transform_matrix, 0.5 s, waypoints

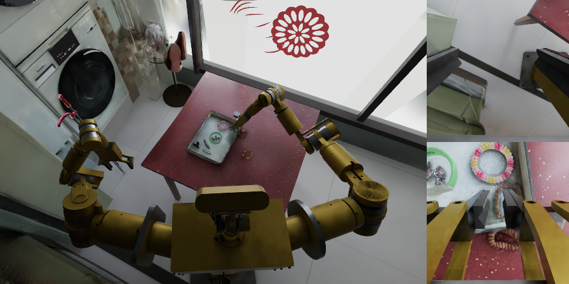R 597 -92 37, 24 29 -93, 78 -62 0, 18. L 346 485 91, -2 -1 -100, 1 -100 1, 91. Camera -160 41 1217, 49 -1 -87, -4 -100 -1
right matrix: 0.578 0.782 0.235 0.597 0.725 -0.624 0.293 -0.092 0.376 0.001 -0.927 0.037; gripper: 0.018
left matrix: 1.000 0.014 -0.021 0.346 0.014 -1.000 -0.007 0.485 -0.021 0.007 -1.000 0.091; gripper: 0.091

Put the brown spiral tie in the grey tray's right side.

right matrix: 0.583 0.777 0.238 0.595 0.720 -0.629 0.293 -0.094 0.377 0.000 -0.926 0.065; gripper: 0.058
left matrix: 1.000 0.014 -0.019 0.346 0.014 -1.000 -0.007 0.485 -0.019 0.007 -1.000 0.091
